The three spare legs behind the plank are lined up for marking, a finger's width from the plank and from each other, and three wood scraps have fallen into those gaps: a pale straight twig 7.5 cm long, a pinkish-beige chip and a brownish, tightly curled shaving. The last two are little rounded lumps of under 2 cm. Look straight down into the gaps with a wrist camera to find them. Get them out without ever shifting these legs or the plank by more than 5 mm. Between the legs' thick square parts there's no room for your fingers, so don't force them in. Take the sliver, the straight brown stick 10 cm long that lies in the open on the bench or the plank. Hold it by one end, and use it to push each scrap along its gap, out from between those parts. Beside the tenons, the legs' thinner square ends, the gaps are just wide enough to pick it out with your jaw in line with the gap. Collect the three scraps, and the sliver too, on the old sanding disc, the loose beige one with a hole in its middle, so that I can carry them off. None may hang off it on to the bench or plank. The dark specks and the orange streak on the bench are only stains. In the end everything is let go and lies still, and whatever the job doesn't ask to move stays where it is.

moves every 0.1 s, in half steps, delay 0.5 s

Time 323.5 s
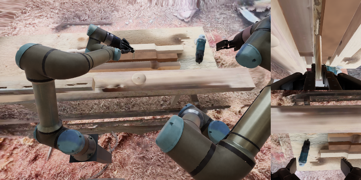C561 R609648395497589546400498497088 L491707450580559502496501600015

L502526500
L500536498
L500538498
L500538498
L502540498
L500534498
L500534498
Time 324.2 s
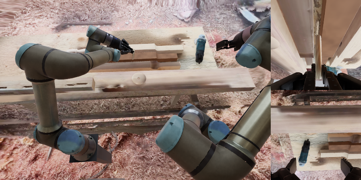C561 R609648395497589546400498497088 L491709450581559503496500600015

L500534498
L500538498
L500538498
L500540498
L500540498
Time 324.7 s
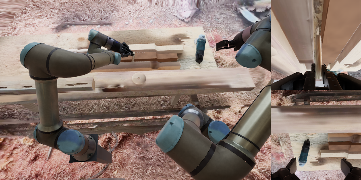C561 R609648395497589546400498497088 L491716449581559503496500600015

L500534498
L502526498
L504522499
L510516499
L514512500
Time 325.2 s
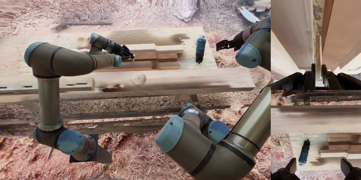C561 R609648395497589546400498497088 L491723449581559503496500600015

L524508501
L530506502
L534504501
L534504501
L534504501
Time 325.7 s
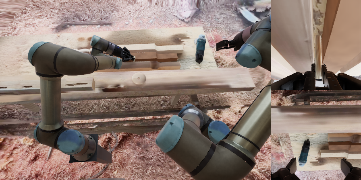C561 R609648395497589546400498497088 L492728449581559503496501600015

L534504503
L530504502
L530504502
L530504500
L534504501
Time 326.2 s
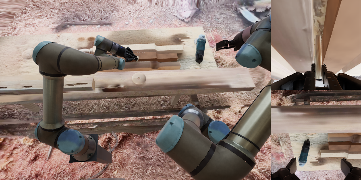C561 R609648395497589546400498497088 L499728449581559503496501600015

L534506501
L534506503
L534504503
L530504502
L530504500
